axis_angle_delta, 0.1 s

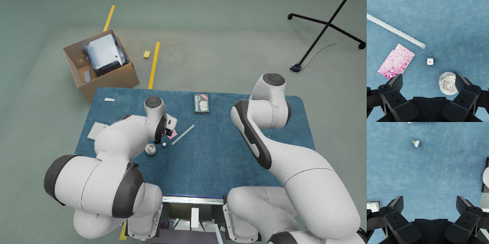R 333 -244 311, -1 -2 -100, -100 -3 1, 85. L 351 174 140, 0 0 -100, -96 29 0, 85. Camera -84 26 1122, 47 3 -88, 4 -100 -2

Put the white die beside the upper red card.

left position: -0.4 0.1 0.3; rotation: -0.01 -0.09 -1.00 0.4; gripper: 8.5
